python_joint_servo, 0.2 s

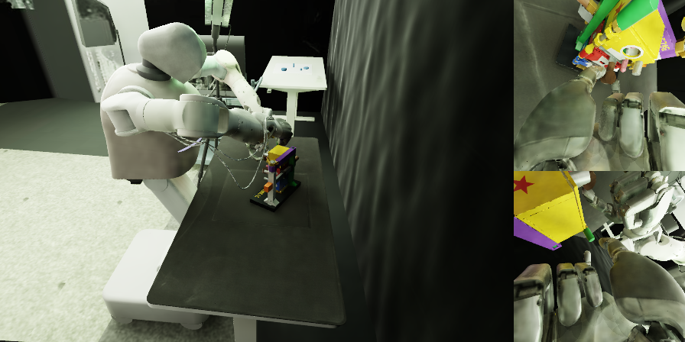R joints 114 -26 -34 97 -53 -20 -16, 476 83 249, -2 62 -78, -99 -10 -5, 29, tips -52 -76 196, -49 -112 195, -28 -79 96, -7 -84 89, 10 -90 78. L joints 94 -51 -27 95 138 -47 -19, 422 77 149, 63 -62 -47, -70 -72 1, 23, tips -42 78 193, -41 109 193, -25 77 97, -6 79 93, 13 85 83. Camera 473 -1095 816, -6 84 -53, 100 7 0
right.servo_j([1.995, -0.460, -0.598, 1.698, -0.929, -0.341, -0.286])
right.gripper.move(0.029)
right.move_thumb(-0.052, -0.076, 0.196)
right.move_index(-0.049, -0.112, 0.195)
right.move_middle(-0.028, -0.079, 0.096)
right.move_ring(-0.007, -0.084, 0.089)
right.move_little(0.010, -0.090, 0.078)
left.servo_j([1.644, -0.883, -0.466, 1.664, 2.411, -0.814, -0.331])
left.gripper.move(0.023)
left.move_thumb(-0.042, 0.078, 0.193)
left.move_index(-0.041, 0.109, 0.193)
left.move_middle(-0.025, 0.077, 0.097)
left.move_ring(-0.006, 0.079, 0.093)
left.move_little(0.013, 0.085, 0.083)

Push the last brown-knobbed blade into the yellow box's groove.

right.gripper.move(0.031)
left.servo_j([1.643, -0.872, -0.464, 1.651, 2.417, -0.820, -0.332])
left.gripper.move(0.000)
left.move_middle(-0.026, 0.077, 0.097)
